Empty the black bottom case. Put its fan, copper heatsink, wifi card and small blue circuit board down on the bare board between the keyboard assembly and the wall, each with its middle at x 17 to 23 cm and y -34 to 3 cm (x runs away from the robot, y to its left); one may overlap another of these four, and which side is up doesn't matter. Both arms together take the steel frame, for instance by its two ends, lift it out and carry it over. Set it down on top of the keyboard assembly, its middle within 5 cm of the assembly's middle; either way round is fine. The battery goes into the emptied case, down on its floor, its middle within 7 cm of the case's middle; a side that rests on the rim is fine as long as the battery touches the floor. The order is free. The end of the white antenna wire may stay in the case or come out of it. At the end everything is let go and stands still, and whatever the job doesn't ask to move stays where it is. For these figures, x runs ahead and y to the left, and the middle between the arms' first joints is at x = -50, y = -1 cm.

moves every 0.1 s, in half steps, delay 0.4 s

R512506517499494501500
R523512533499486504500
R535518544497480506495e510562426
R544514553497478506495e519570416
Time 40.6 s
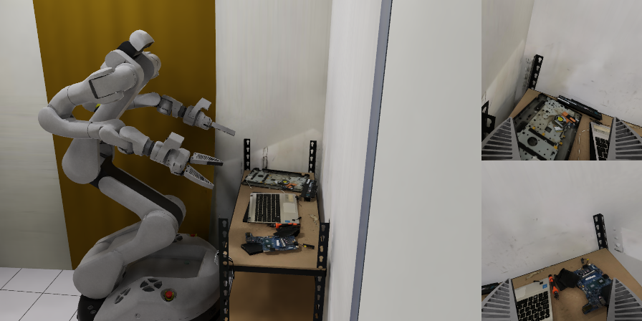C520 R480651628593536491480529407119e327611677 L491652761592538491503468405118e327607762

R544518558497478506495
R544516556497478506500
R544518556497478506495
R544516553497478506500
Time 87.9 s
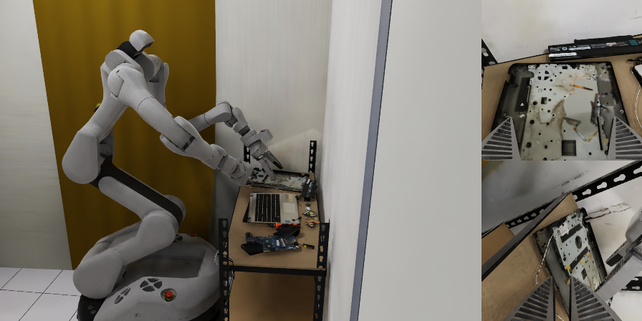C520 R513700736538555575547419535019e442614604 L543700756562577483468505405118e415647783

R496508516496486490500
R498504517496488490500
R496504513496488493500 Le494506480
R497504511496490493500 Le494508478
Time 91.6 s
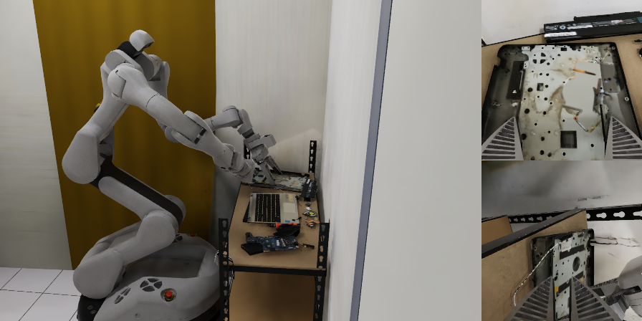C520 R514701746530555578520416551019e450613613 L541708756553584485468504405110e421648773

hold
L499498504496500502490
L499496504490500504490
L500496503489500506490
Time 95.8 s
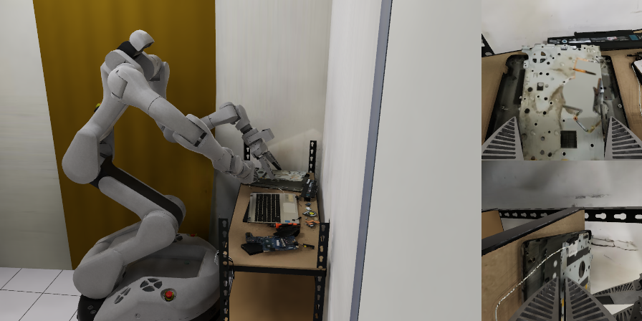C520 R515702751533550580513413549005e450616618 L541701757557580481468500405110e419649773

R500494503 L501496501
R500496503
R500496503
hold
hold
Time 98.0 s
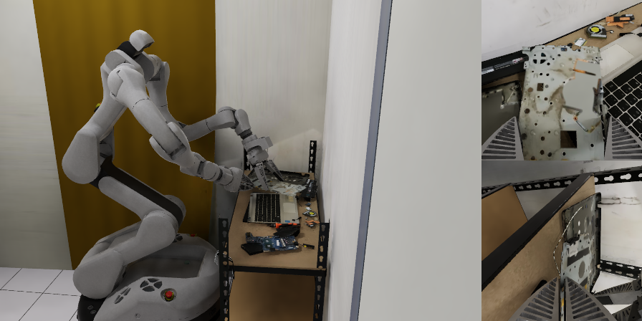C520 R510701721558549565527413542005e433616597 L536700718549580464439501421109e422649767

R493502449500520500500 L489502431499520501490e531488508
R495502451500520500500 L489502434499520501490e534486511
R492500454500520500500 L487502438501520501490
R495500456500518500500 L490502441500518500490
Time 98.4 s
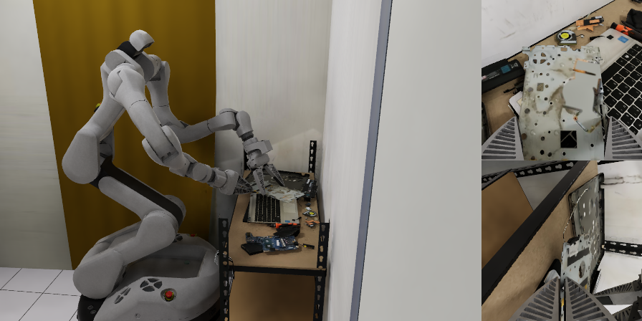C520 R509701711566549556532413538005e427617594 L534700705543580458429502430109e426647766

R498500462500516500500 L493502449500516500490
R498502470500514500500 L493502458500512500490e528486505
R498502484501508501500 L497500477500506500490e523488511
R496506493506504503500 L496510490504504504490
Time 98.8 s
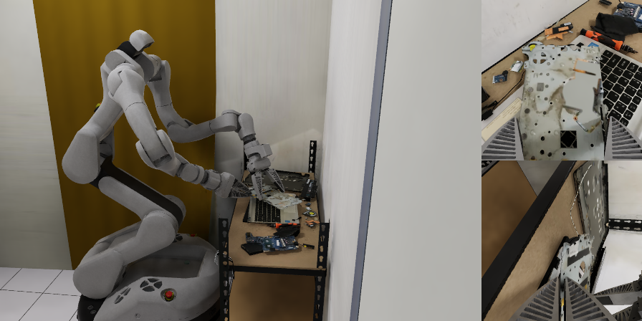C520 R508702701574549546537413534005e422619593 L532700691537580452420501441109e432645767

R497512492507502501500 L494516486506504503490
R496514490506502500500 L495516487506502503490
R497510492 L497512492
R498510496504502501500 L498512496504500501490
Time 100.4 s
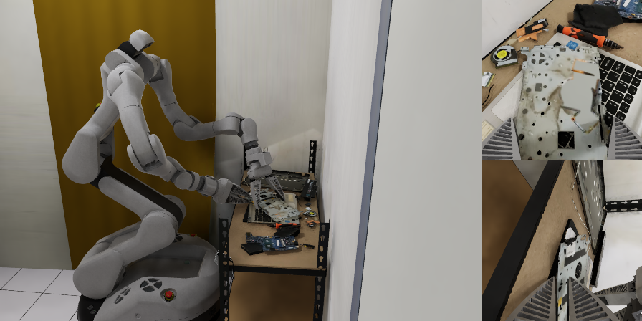C520 R507704694578546543539411523013e415621592 L530706681531584455414504449117e441641765

R500504497
R500504497
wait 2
R494498494 L500474503
R488494492 L500450503
R483490492 L503440525497494492500
R484486493 L498444545494488486500
R489482495 L487460557493486487500
R491480495503500500500 L483470561494484489500
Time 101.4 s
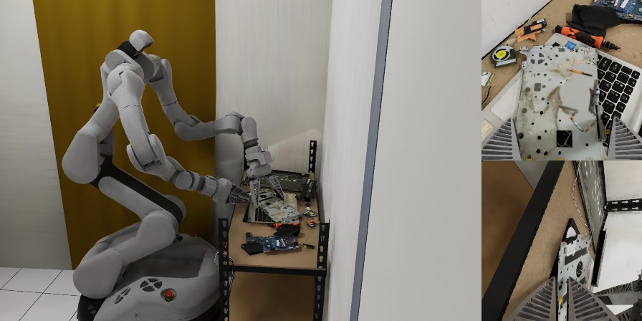C520 R507704694577546543540411523012e414620591 L529703681530584455414503449118e441641766

R494478497503502503500 L482472563495484487500
R494478500 L482472560493484487500
R499478499503502503500 L483472561493484487500
R499478499502502504500 L480470558494486486500
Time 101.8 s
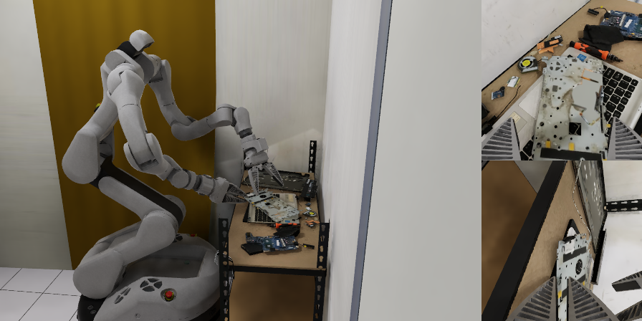C520 R504702692577547543541412523012e412619589 L529692690541579454419508442118e435643771

R500478500502502504500 L480468556494486486500
R503476500503502503500 L480468556493486487500
R504480498504502504500 L481468554493486487500
R507480501503502506500 L480468553493486487500
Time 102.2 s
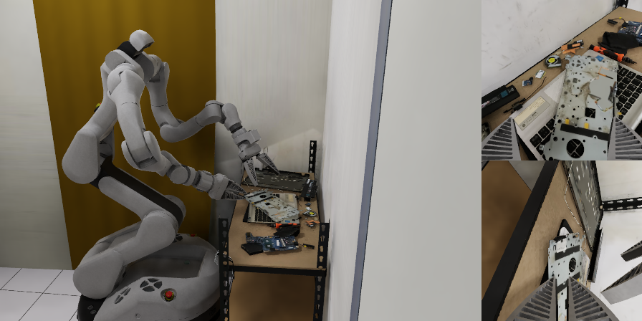C520 R503699692576548543543412521012e412616588 L527685703553572457428512432118e419648776

R509480505504502507500 L480468553491486486500
R516480507504504507500 L479468554491486486500e396498470
R533486512509506514505 L477470553493486487500e400492468
R551490519512508520505 L479470554493486487500
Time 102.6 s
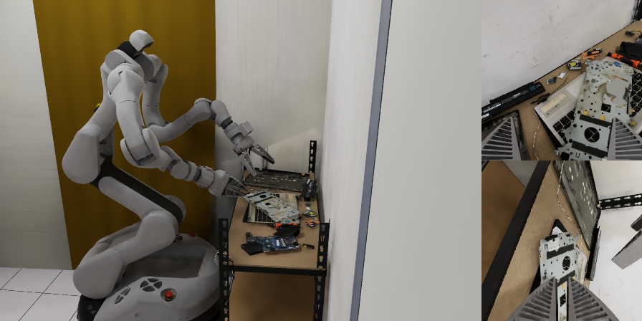C520 R504695692575550543547413519012e412614587 L524677715565565460437516424118e402650776

R559494526512508520507 L477468556493486490500
R561500525512508520505 L477468559493488493500
R563504527512508520507 L480468558491488495500
R564504525512508520505 L480468556491488495500
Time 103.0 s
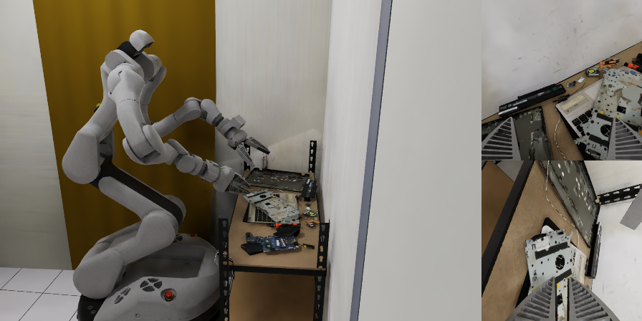C520 R509693693572555542555418512015e416613587 L521671727575556464447517417118e384649772

R563504527512508520507 L479468554491488497500
R564502525512508520505 L477468556491490497500e465484502
R564504525513508521507 L477468556491490497500e462482505
R564504525512508520505 L476472560494488497500
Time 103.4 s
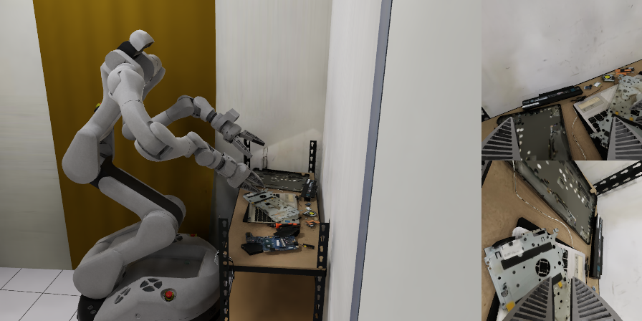C520 R522693697566562542568426501023e425615592 L517665740581550469456515411118e371646769

R564504525512508520507 L477472559493488496500
R566502527512508520506 L477470556491488497500
R567502525512510520507 L477468556491488497500e472484501
R566502527512510520505 L477468556491488497500e470482505
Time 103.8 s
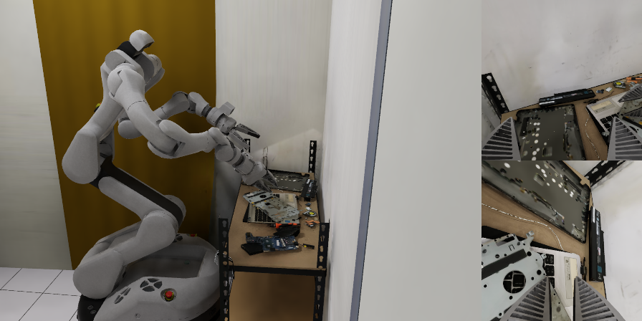C520 R535695701559568543578438490030e435616599 L513658752584547472464510407118e364643768

R564502528512508520507 L476472560494488497500
R563500527512508520506 L477472556493490496500
R540498519509504511500 L487482531494494497500
R533498518506504508505 L493482521497496497500e486490514
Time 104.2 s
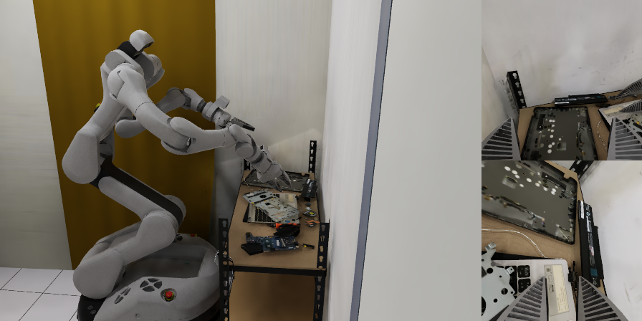C520 R549696704551573545586452479038e445616609 L508653764587544477472505404118e359641765

R534502516506504511505 L492480523497496497500e483488520
R539498518507504510500 L489488526500494500500
R529498516506504508500 L493490519
R520498514503502506500 L496492510
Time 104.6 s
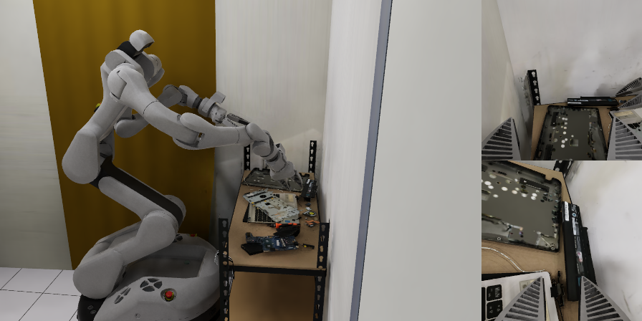C520 R559697708545575548589465472045e452616620 L505649774589542481478501402118e356639763

R519498512503502506500 L500494500e488490516
R517498511 L501496499e485488522
R513496510503500503500 L499500504
R512498508503500503500
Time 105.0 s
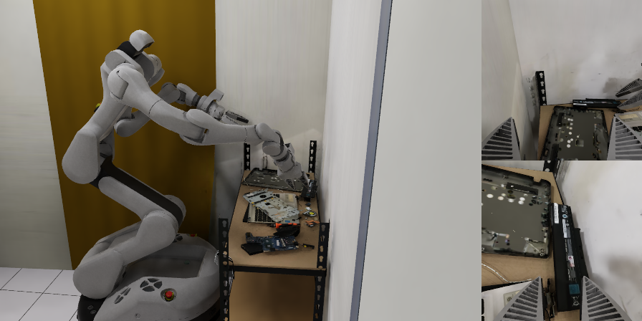C520 R565697710541577549591472468048e456615629 L503647778589542483481501402118e354638766

R511498505503502503500
R509498508 Le486488514
R510498507503500503500 Le485486519
R507498507
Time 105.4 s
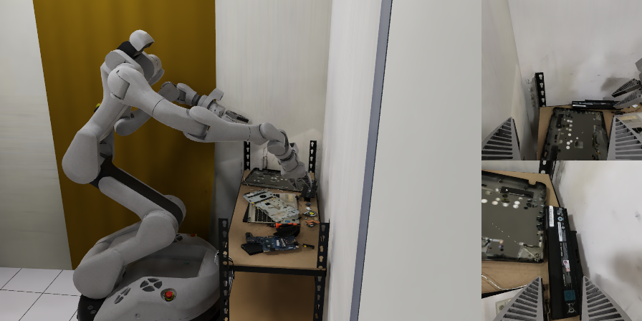C520 R568698711539577550591476466048e458614634 L503646778590541483481500402118e353637768

R503498506
R500498506
hold
hold
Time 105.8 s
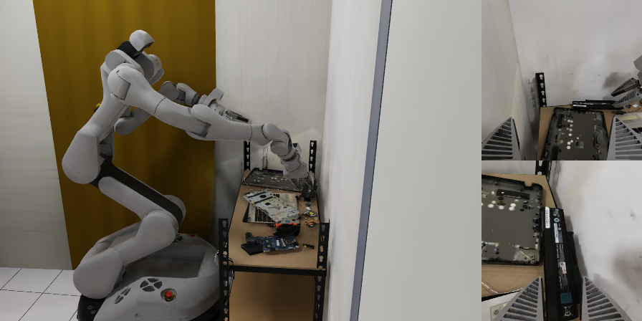C520 R570698711538577551591478465048e459613638 L503646778590541483481501402118e352636770

hold
hold
hold
hold
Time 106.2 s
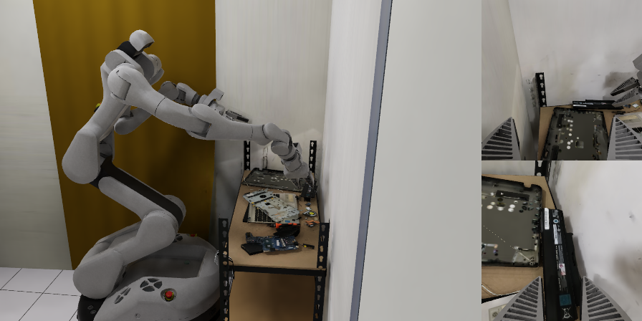C520 R570698712538577552591478465048e460613639 L503646778590541483481501402118e352635770

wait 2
R503510508499500499500
R505522518
R505530521497500497500
R503536520496500496500
R500534511
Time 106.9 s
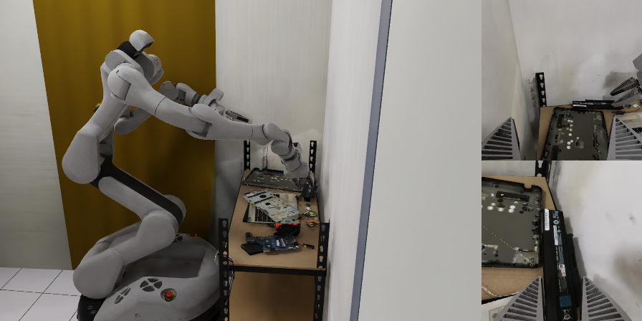C520 R570697712538577552591478465048e460613640 L503646778590541483481501402118e351635771

R500534503
R500530497
R494524500
R493516502
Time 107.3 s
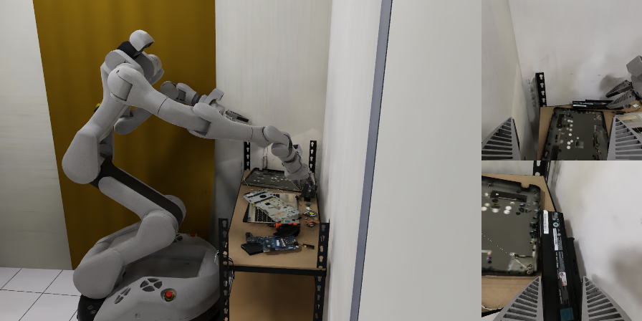C520 R572701716540576551591476465048e459614648 L503646778590541483481501402118e351635771

R493514499
R493512496497498500477
R493510496497498500477
R496510496497500500486
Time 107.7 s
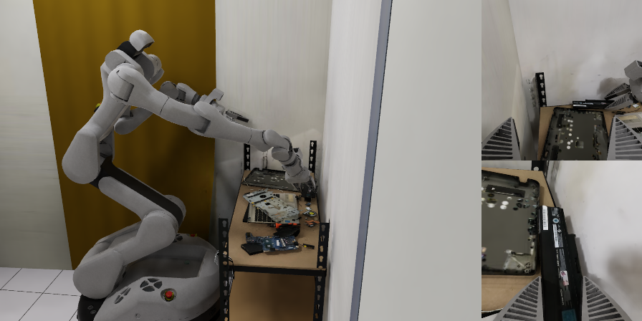C520 R573705717540576551590476465048e459614654 L503646778590541483481501402118e351635771

R496510496497500500486
R496510496499500501486
R496510493
R496508493e498504493
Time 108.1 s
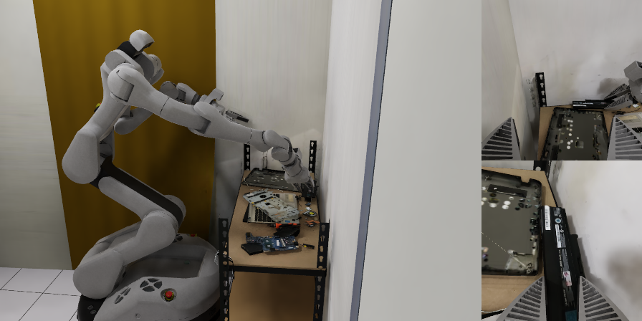C520 R572705717540576551591476465039e459614655 L503646778590541483481501402118e351635771

R500500500500500500490
R500500500
hold
hold
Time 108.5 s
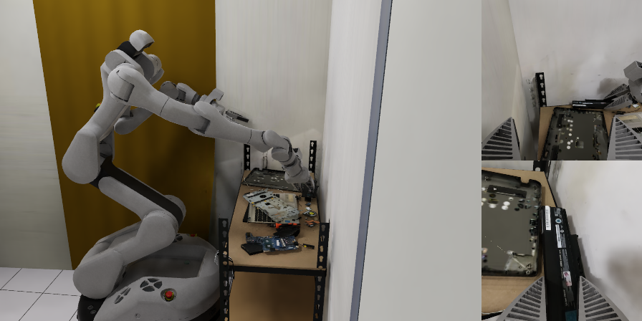C520 R573705717540576551591476465039e458614655 L503646778590541483481501402118e351635771

hold
hold
hold
hold
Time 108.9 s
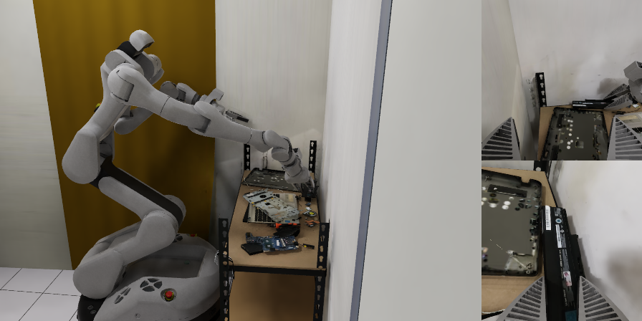C520 R573705717540576551591475466039e459614655 L503646778590541483481501402118e351635771

R500488500
R500476500
R501466499
R508458497
R510468498
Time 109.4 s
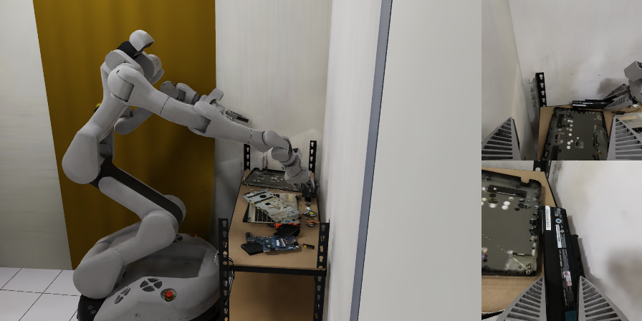C520 R572705717540576551591476465039e459614653 L503646778590541483481501402118e351635771

R511480500
R509486503
R507486504
R507486504
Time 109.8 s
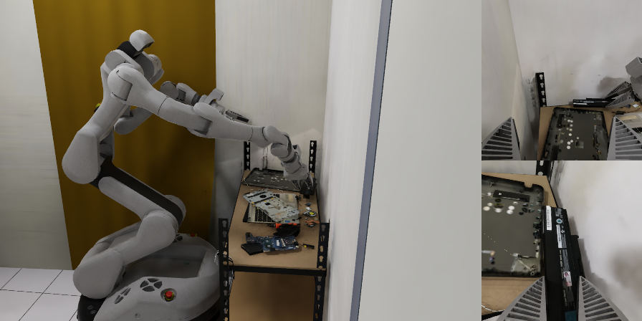C520 R571701717539577551591476466039e460613646 L503646778590541483481501402118e351635771

R509486503
R506490503
R504494501
R503496503
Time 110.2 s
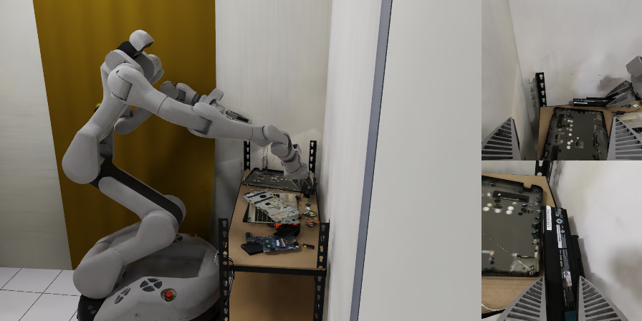C520 R571700717539576551591476465039e460613645 L503646778590541483481501402118e351635771

hold
hold
hold
hold
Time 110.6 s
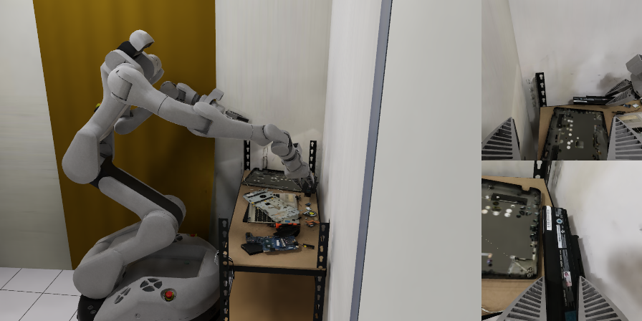C520 R572699717540576551591476465039e460613645 L503646778590541483481501402118e351635771

R482500513500508500490
R465498525497516500490
R441510530497520503500
R436512533497522503500
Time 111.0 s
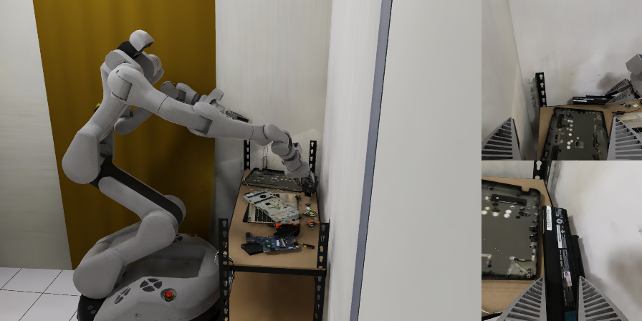C520 R572699717540576551591476465039e460613645 L503646778590541483481501402118e351635771

R431516534496524504500
R500500500500500500500
R500500500500500500500
R510492487497510497500
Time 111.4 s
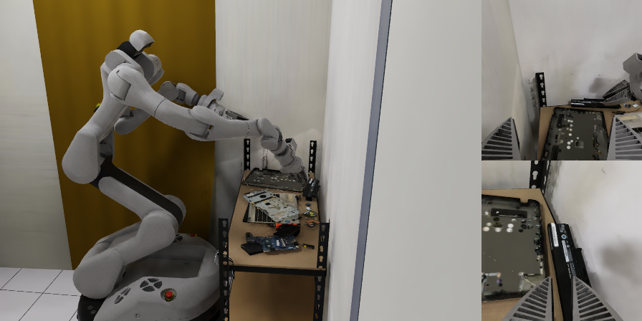C520 R567696723548575546585474454023e458615639 L503646778590541483481501402118e351635771

R482510505
R489514497
R491510497
R491510497
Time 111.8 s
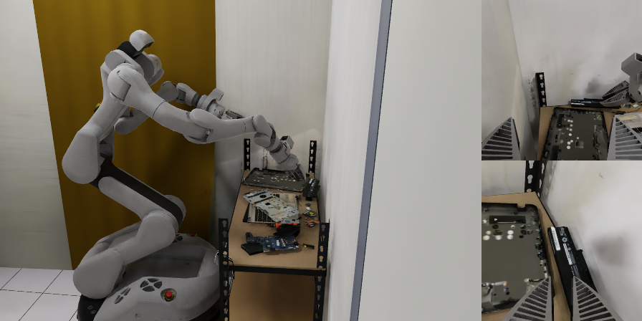C520 R566694725551575542581474448023e457617639 L503646778590541483481501402118e351635771

R496508499
R496504499
R499504499
hold
